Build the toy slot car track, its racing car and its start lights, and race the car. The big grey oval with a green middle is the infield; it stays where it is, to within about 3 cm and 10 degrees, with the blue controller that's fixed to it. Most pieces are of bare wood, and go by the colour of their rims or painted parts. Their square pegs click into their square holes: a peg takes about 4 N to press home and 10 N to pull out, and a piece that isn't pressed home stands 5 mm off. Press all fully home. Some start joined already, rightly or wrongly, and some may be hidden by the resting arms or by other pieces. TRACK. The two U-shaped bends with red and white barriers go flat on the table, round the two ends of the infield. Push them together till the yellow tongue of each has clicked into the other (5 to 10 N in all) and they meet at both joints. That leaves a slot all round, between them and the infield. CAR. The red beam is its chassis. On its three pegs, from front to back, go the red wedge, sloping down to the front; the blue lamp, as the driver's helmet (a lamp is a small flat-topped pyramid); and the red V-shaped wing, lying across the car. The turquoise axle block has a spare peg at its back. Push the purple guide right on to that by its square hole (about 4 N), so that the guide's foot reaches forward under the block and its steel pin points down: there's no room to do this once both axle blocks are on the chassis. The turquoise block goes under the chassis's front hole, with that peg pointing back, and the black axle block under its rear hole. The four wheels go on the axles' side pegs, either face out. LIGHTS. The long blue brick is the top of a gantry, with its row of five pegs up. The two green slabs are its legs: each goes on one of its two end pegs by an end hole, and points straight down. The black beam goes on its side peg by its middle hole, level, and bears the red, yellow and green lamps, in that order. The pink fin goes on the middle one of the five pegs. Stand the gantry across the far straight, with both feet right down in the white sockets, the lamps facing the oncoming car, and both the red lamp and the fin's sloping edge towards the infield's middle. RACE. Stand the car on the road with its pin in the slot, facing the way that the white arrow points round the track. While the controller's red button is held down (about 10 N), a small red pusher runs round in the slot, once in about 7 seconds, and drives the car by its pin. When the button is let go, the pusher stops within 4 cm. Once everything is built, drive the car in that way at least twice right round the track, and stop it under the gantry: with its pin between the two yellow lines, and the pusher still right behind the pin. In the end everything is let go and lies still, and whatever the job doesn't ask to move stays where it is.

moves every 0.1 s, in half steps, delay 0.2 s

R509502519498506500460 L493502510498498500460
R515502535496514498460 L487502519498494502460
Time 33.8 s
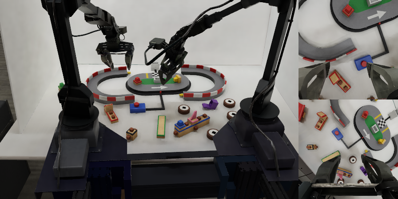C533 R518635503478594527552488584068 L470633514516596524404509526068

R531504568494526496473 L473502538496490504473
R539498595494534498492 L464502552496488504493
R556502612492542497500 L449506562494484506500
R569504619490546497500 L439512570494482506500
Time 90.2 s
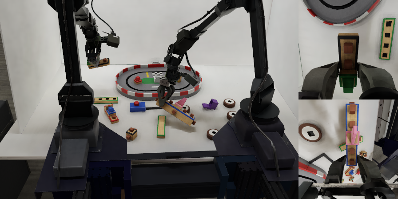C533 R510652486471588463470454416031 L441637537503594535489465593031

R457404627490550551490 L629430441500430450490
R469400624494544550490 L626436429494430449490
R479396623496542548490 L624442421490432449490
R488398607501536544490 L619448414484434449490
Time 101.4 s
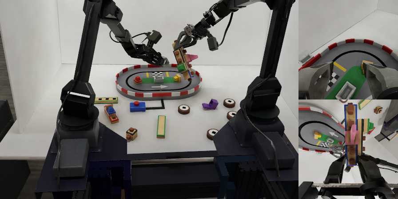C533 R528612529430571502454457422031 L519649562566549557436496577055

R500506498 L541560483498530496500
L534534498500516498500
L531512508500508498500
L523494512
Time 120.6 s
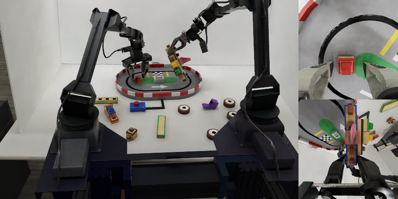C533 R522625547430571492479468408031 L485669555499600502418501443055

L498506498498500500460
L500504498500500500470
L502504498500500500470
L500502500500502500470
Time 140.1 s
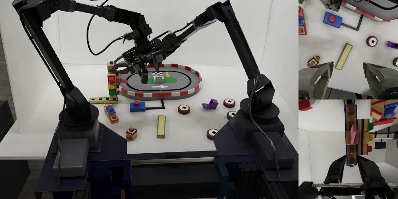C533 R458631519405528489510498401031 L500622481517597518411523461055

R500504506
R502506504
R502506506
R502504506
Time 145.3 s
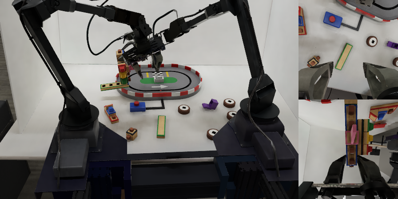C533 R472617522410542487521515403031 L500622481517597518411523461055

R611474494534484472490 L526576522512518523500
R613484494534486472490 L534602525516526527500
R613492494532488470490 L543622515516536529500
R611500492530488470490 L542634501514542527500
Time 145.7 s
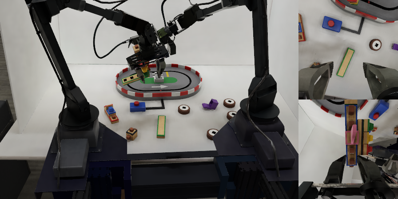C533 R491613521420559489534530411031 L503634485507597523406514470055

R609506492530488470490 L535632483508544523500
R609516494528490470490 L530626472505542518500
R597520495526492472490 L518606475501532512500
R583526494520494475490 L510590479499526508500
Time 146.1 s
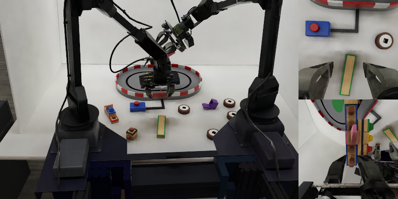C533 R508615521431572495545537418031 L510654485501596528400503492055

R556524496515496483490 L503562490498514504500
R536524497511498489490 L496544498498506502500
R518516497506498494490 L496522500
R508506499 L496510500
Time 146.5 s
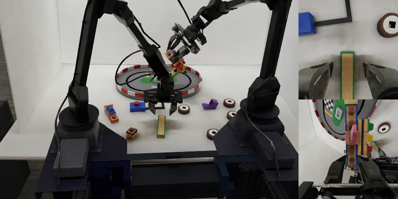C533 R521619520441581500552538424031 L512669482500596528400499506055

R504502498 L496502502
L494500500
L494500500
L494500500
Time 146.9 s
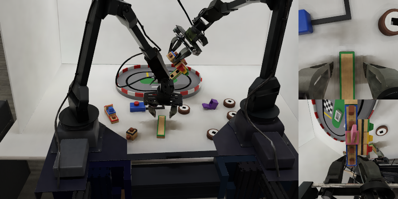C533 R522621520442582501553539425031 L512671482501596528400499507055

L494498502
L496498500
L496498502
L496498500
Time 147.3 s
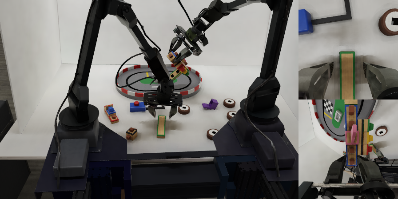C533 R522621520442582501553539425031 L512671482500596528400499507055

hold
hold
hold
hold
hold
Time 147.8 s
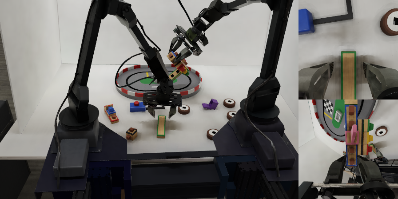C533 R523621520442582502553539425031 L512671482500596528400498506055

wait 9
L500510506
L499524508
L499530508
L501528508
L504520504
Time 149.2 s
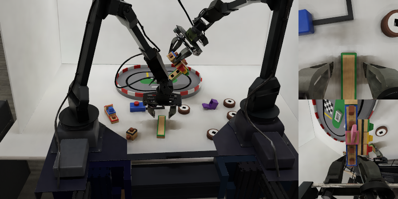C533 R523621520442582502553539425031 L511673483500596528400499506055

L504512504
L504506502
L504506500
L506504502
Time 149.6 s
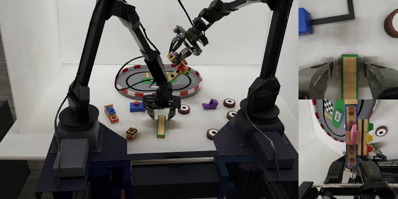C533 R523621520442582502553539425031 L511675483500596528400498506055

L506504502
L504504500500500500460
L502504500500500502460
L502502500500500500460
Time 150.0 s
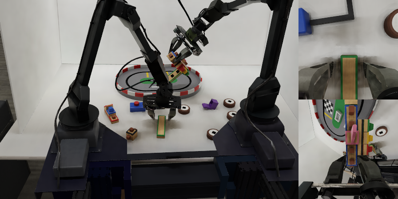C533 R523621520442582502553539425031 L511675483500596528400498506048

L500500500500500500470
L500500498500500500470
L500500498500500500470
hold
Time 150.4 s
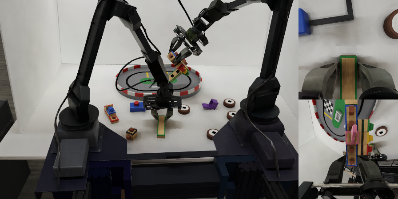C533 R523621520442582502553539425031 L512675484500596528400498506031

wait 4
R498480496498500500490 L500480500
R497462492494498502490 L500458500
R486442471474496504490 L468444506502500500490
R478436450455492507490 L435442509502498500490
R475448434441486508490 L404432529500498506490
R473464430435486507490 L386422546497496510490
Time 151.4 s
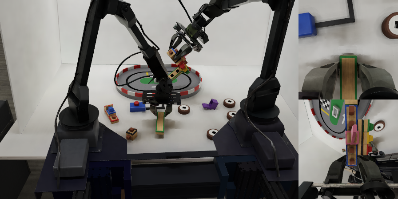C533 R522615516442581492554532422031 L509669484500596528400498506031

R473476428431486507490 L388406554491496509490
R473478428429484509490 L396398555483498509490
R477478432429484511490 L421380544472504500490
R477476434429484511490 L445366540465510491490
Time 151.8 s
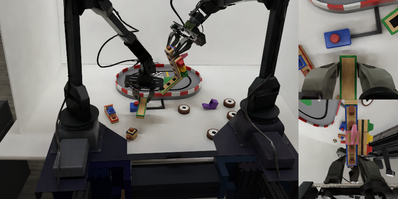C533 R519608503440569459560504420031 L490655491494597525401492509031

R480478442429484511490 L484354525462524475490
R482480445427482511490 L513348513461534463490
R480502450429482513490 L552350502469542452490
R477522458431482513490 L574356497478546444490
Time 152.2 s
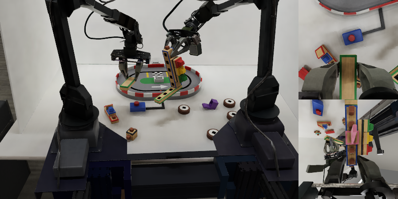C533 R516604492442541430568477431031 L481633495501600503403501523031

R476554470447488508490 L595382493488542449490
R476580478464492503490 L603408491493534455490
R481580489478496500490 L597450493498522470490
R486574497486498499490 L593478493499516480490
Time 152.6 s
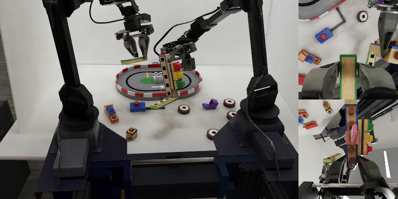C533 R513609487447512416576461447031 L493611494528595486416532545031

R490532503492500499490 L563502493501508490490
R489500507 L539514493502504494490
R492488505 L518510499
R494492502 L508508499
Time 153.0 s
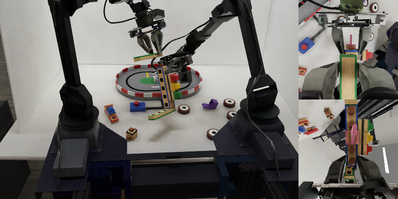C533 R511619487448507415576459450031 L506608492536592482424540552031

R496494498 L506502498
R496494498 L506500498
R496496496494498498490 L508498499
R496496496 L508498501
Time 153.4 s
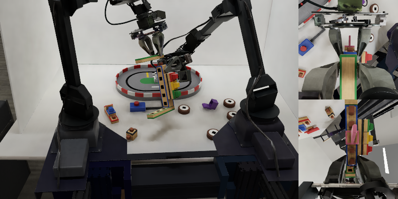C533 R511618488447507415576459450031 L507609492536592483424540552031

R498500498 L506500500
R498500500
hold
hold
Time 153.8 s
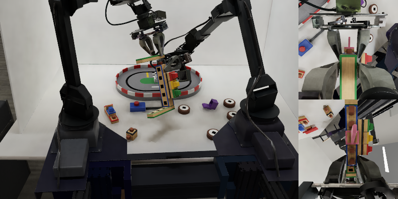C533 R510617487448506415576458451031 L507609492537591483424540552031

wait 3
L502500496498502500490
L505504492496506500490
L505508490498506500490
L505510490
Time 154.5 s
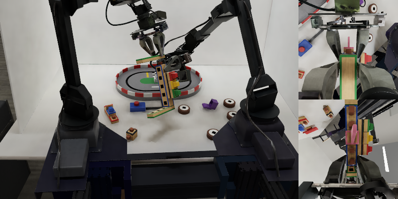C533 R510617487448505415576458451031 L508609492537591482425541552031

L503510492
L499514492
L498510494
L498506494
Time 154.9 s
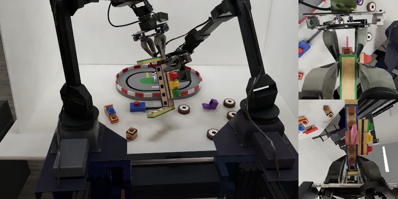C533 R510617487448505415576458451031 L509610491537591481426541554031

L498504494
L496504494
L496504496
L498504496
L498502498
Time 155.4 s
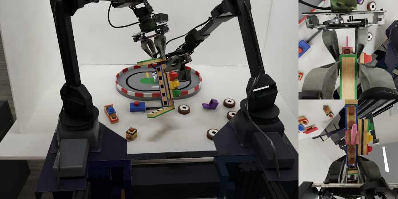C533 R510617487448505415576458451031 L509611490537591481426541554031

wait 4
L498500500
L494502502
L494502500
L496502500
L494504500
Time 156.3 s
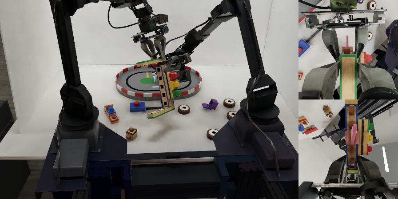C533 R510618487449505414576457452031 L509611490537591480427541554031

L492502501
L492502497
L494500494
L498498494
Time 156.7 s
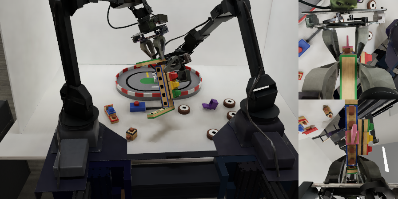C533 R510617487449505414576457452031 L508612490537591480427541554031

L498494498
L500498504
L499504512
L499502512
L501500510
L500498506
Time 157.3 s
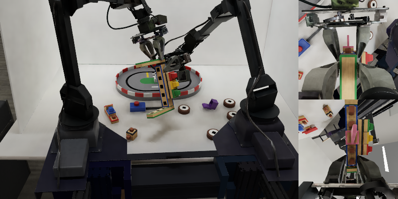C533 R510617487448505414576458451031 L508612490537591480427542554031

L500498500
L500500500
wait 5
L500504498
L504508494
L505512490
L505514488498500500490
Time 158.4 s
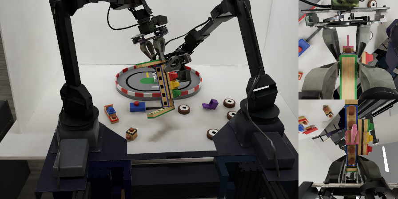C533 R510617487449505414576457451031 L508613490537591480427542554031

L503516486
L503516484
L503518480496502502490
L501518480496504502490
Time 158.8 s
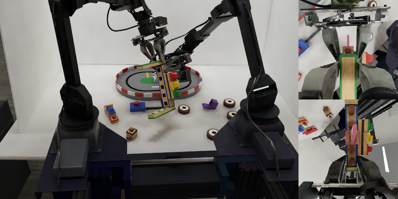C533 R510618487449506414576457452031 L509614489538591482426542553031

L503518480494504502490
L503516482494504504490
L501514484494506504490
L503514482494506504490
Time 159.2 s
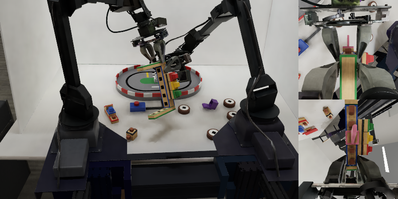C533 R510618487449506414576457452031 L509614489539590482426542553031

R498496502 L503514482494506504490
L503514482494506504490
L503514482494506504490
L503514484496506502490
R498496502 L503514484494506504490
R498496502 L503514484494506504490
R500498502 L503506492498504502490
R500500498500500500490 L500500500500500500490
L500500498500500500525
L500502498500500500525
L500502496498500500521
R500502494
R498502494
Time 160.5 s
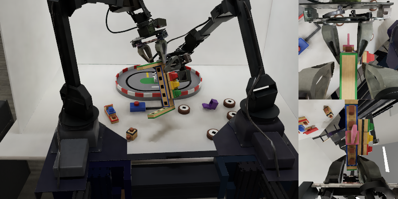C533 R510618487448506415576457451031 L508615488538591482426542552053

R500502494
R500504494
R498502494 L496480506
L485464509
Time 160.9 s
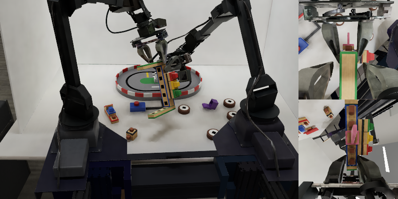C533 R510618487448506415576457451031 L508615488538591481426542552055

L473446516
L464438521
L427456515
L395474508
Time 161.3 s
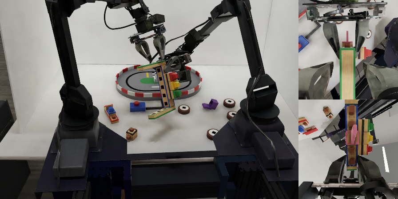C533 R510618487449506414576457452031 L504608488538590480426543552055

R500480502502500500490 L365492506504496502500
R500460500504498498490 L352502501502496504500
R499438512524490498490 L347508503504496504500
R500430524542482497490 L345514503504494506500
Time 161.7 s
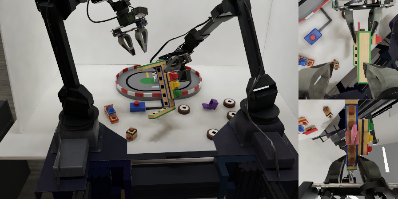C533 R510616487449507414576457451031 L484605489538591482426541553055

R501448542558476496490 L378534517507488511500
R504472554565472495490 L414552530511482515500
R505494567567472495490 L510548533511486513500
R504504577568472497490 L584538532509490511500
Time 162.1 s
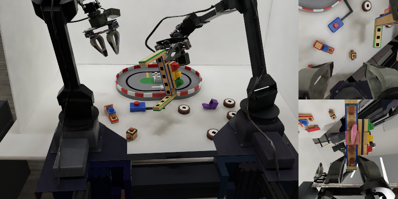C533 R511608492462534414582469451031 L462609492534594490420534550055

R505510591570472497490 L631528524504498506500
R503518598569472495490 L633520516
R502520608569472495490 L611510516502502502500
R500518614567470495490 L593506517
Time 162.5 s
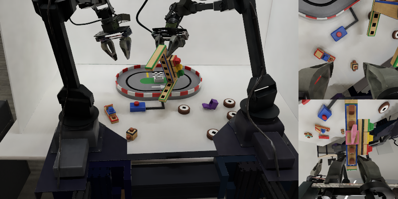C533 R513609505477567430589486457031 L479614496530595494416529547055

R499514620567470495490 L567502515
R497510624565470495490 L549502514
R497506626565472493490 L525500514
R493502626565472493490 L511500511
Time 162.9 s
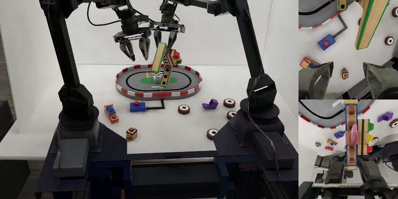C533 R513612522488588453595496470031 L491615497530595494417529547055

R493498626565472493490 L503500508
R493496626563472493490 L503500508
R491500628563474491490 L503500508
R489506628563474491490 L503500508
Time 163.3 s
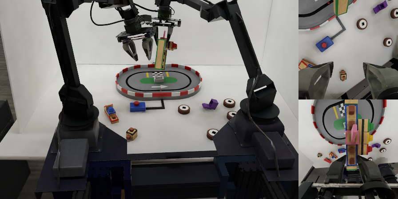C533 R513614542498599486599500487031 L493615497530595494417529547055

R490530610557478492490 L502502506
R491550590549482494490 L502500504
R494562556531488494490
R498556534518492497490
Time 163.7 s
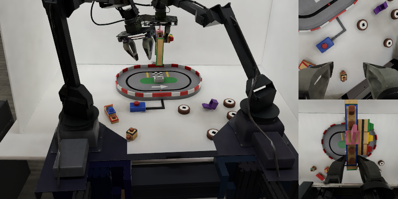C533 R511619561503598518600497501031 L494615498529595495417528547055

R497542518510496499490
R497534512508498499490
R501518512506500498490
R497504512506500500490
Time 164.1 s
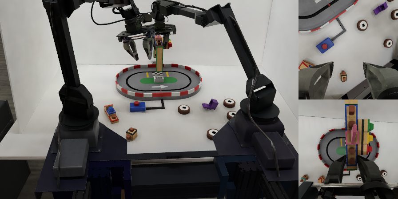C533 R511629565504596526600495505031 L494615498529595495417528547055

R499498512
R499498510
R499498512
R499496512
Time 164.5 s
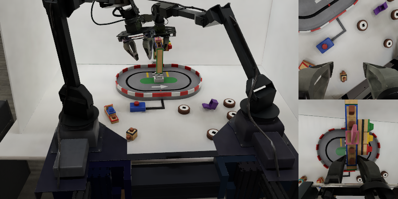C533 R511631565504596526600495505031 L494615498529595495417528547055

R499494510
R499494508
R499494508
R498494506
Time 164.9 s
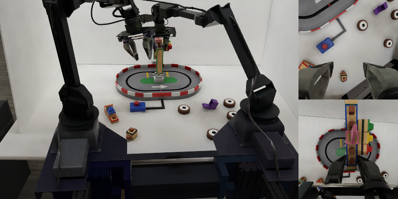C533 R511631566504596527600494505031 L494615498529595495417528547055

R500496504
hold
hold
hold
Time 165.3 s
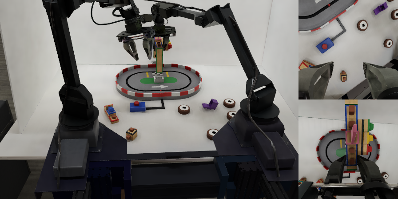C533 R511631567504596528600495505031 L494615498529595495417528547055

R500510498
R498522498502498500490
R498528496
R499530492
R499524492
R499518492
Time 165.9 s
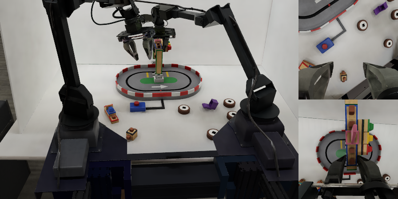C533 R510633567503595530600495506031 L494615498529595495417528547055

R499514492
R501514490
R503510492
R501510492
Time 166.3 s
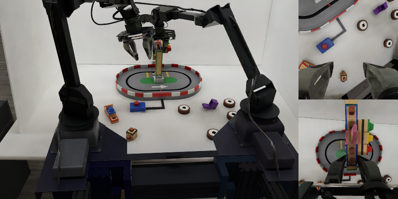C533 R510634567503595531600496505031 L494615498529595495417528547055

R499510490
R498508494
R498504496
R498502498
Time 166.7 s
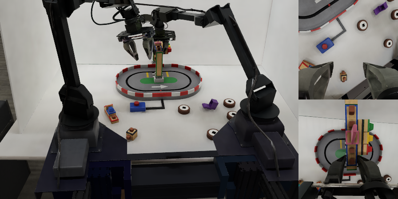C533 R511636567503595530600495506031 L494615498529595495417528547055

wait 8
R502500500
R504500500
hold
hold
R504498502
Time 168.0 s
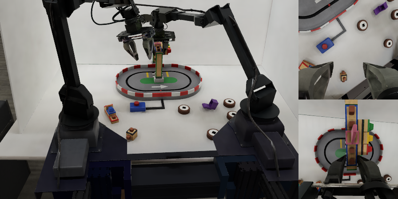C533 R510636566503596529600495506031 L494615498529595495417528547055

hold
R504500502
R502504500
R504502502
R502502502
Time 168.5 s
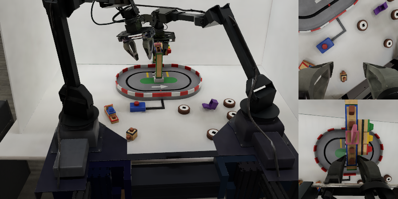C533 R510637566503596529600495506031 L494615498529595495417528547055

R502504502
R502504500
R502508498
R500506494
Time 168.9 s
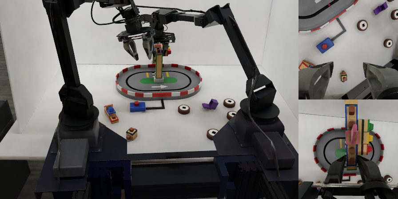C533 R510638566503596529600495506031 L494615498529595495417528547055

R500508494
R501506492
R499500492
R498496494
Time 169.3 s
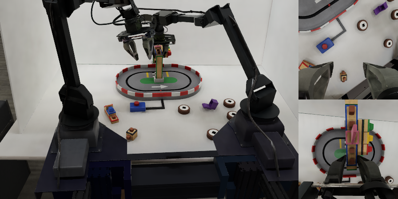C533 R511640566503595530600495506031 L494615498529595495417528547055

R498494494
R498494494
R496492494
R498492494
R496492496
R496492496
R496492498
R498490500
